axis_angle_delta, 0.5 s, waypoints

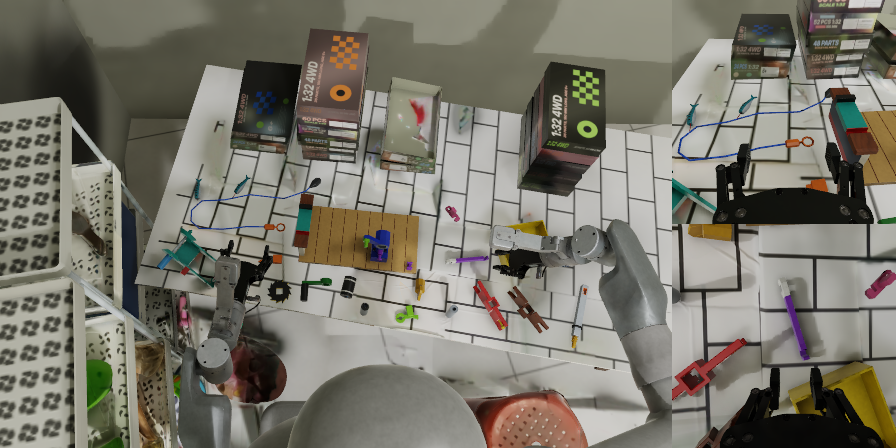R 467 -325 72, 19 44 -88, 98 -18 12, 28. L 459 229 125, 96 -13 -27, -13 -99 0, 69. Camera 68 54 1236, 38 -1 -93, 2 -100 2

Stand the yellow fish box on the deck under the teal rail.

right position: 1.1 -8.6 -0.6; rotation: -0.41 0.28 0.87 23.7; gripper: 2.7
